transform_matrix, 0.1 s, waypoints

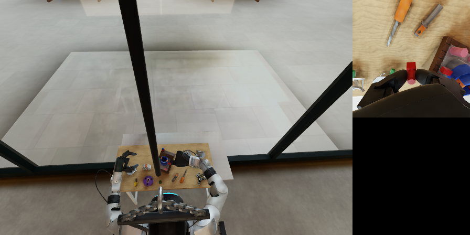R 360 -70 140, 26 8 -96, -4 100 8, 11, tips -25 70 123, -24 89 121, -58 39 54. L 354 183 207, 31 -94 -18, 78 14 62, 49, tips 16 49 128, 16 104 126, 46 35 50. Camera -75 -17 1056, 66 -4 -75, -5 -100 1
right matrix: -0.966 -0.035 0.258 0.360 -0.014 0.996 0.083 -0.070 -0.260 0.077 -0.963 0.140; gripper: 0.011; thumb: -0.025 0.070 0.123; index: -0.024 0.089 0.121; middle: -0.058 0.039 0.054
left matrix: 0.551 0.776 0.308 0.354 0.325 0.140 -0.935 0.183 -0.769 0.615 -0.175 0.207; gripper: 0.049; thumb: 0.016 0.049 0.128; index: 0.016 0.104 0.126; middle: 0.046 0.035 0.050

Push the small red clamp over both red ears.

right matrix: -0.955 0.036 0.296 0.354 0.142 0.929 0.343 -0.045 -0.262 0.369 -0.892 0.193; gripper: 0.000
left matrix: 0.553 0.774 0.307 0.354 0.322 0.141 -0.936 0.182 -0.768 0.617 -0.171 0.206; gripper: 0.055; thumb: 0.016 0.050 0.128; index: 0.016 0.102 0.126
